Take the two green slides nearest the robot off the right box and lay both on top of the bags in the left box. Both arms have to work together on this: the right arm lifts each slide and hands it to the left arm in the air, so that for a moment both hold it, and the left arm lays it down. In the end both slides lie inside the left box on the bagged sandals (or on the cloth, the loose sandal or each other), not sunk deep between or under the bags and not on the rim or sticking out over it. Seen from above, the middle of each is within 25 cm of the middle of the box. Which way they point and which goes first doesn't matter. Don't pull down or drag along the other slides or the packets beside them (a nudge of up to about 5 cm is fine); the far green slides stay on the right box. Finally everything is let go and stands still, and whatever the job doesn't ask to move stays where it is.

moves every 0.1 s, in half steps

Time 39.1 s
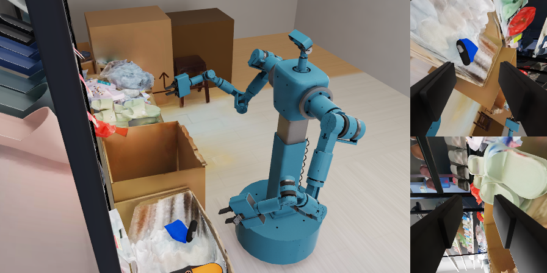C534 R437766766418509443507600506032e563798802 L519780513423557528446418520044e620786527 E500536

B519500500
B519500500
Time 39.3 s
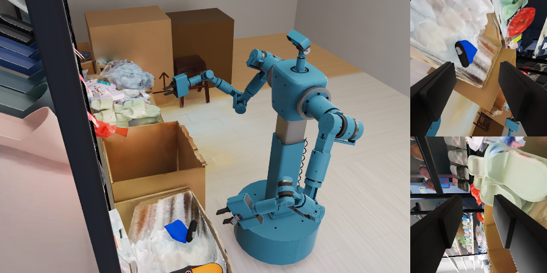C534 R434766765418509443507600506032e561798801 L517780512423557528446418520044e618786526 E500536

B519500500
B519500500
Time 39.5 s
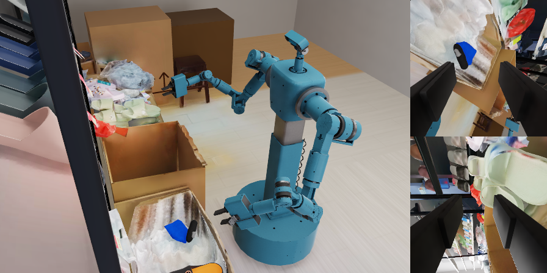C534 R432766764418509443507600506032e558798801 L514780511423557528446418520044e616786525 E500536

B519500500
B519500500
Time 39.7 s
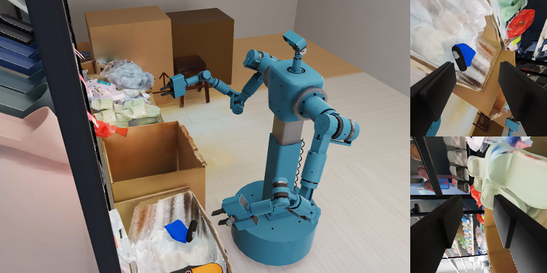C534 R429766764418509443507600506032e556798800 L512780510423557528446418520044e613786525 E500536

B519500500
B519500500
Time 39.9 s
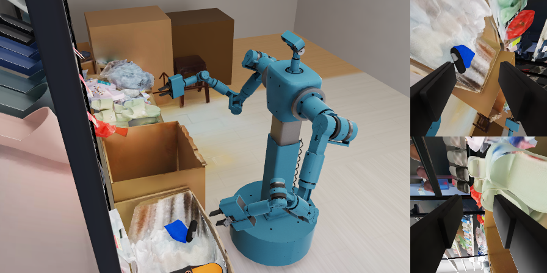C534 R427766763418509443507600506032e554798799 L509780510423557528446418520044e611786524 E500536

B519500500
B519500500
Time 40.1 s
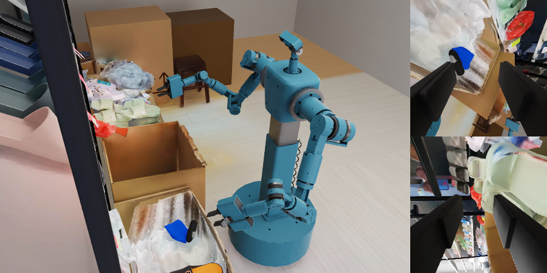C534 R424766762418509443507600506032e551798798 L507780509423557528446418520044e608786523 E500536

B519500500
B519500500
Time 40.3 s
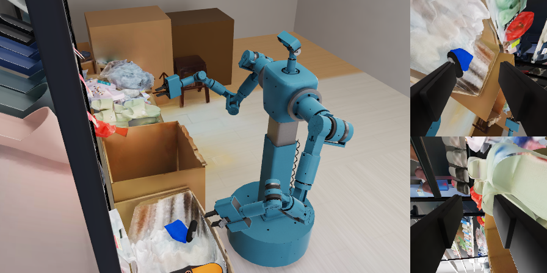C534 R422766761418509443507600506032e549798798 L505780508423557528446418520044e606786522 E500536

B519500500
B519500500
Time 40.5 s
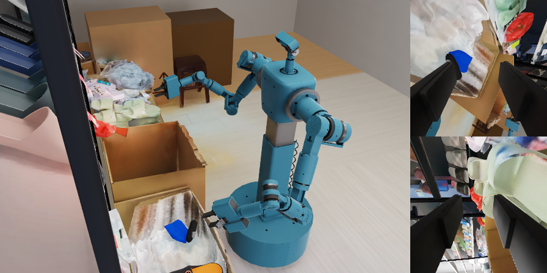C534 R420766761418509443507600506032e546798797 L502780507423557528446418520044e603786522 E500536

B519500500
B514500500
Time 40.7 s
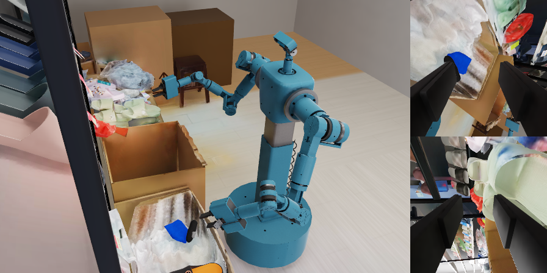C534 R417766760418509443507600506032e544798796 L500780506423557528446418520044e601786521 E500536

B509500500
hold
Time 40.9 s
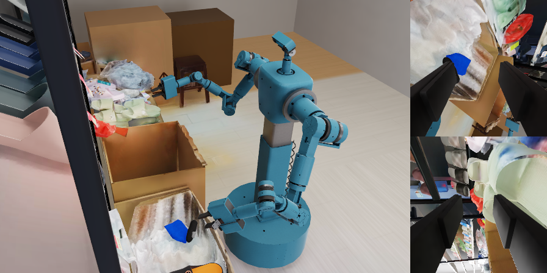C534 R416766759418509443507600506032e543798796 L499780506423557528446418520044e600786520 E500536

hold
hold
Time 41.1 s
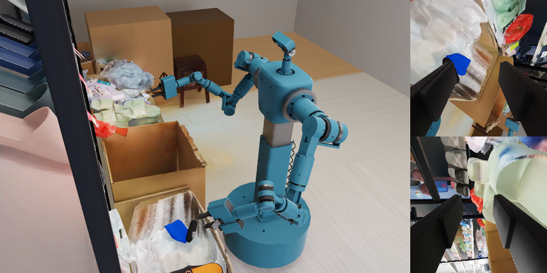C534 R416766759418509443507600506032e542798796 L498780506423557528446418520044e600786520 E500536

hold
R490508497
R482516492
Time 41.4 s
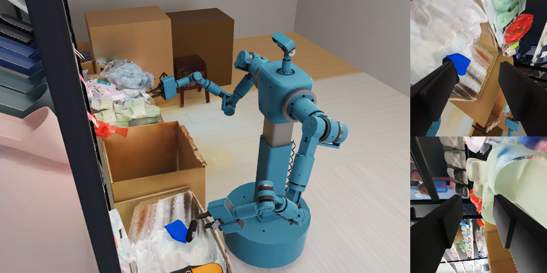C534 R415767759418510443507600506032e542798795 L498780506423557528446418520044e600786520 E500536

R465526485
R454534479
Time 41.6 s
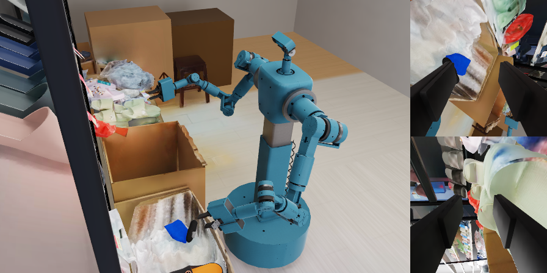C534 R410771758418510443507600506032e539798793 L498780506423557528446418520044e600786520 E500536

R458524480
R463516486
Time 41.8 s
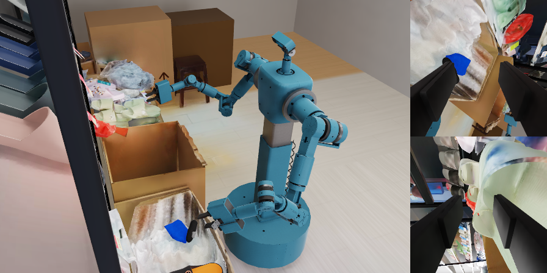C534 R406773756418510443507600506032e536797791 L498780506423557528446418520044e600786520 E500536

R462510488
R461506490
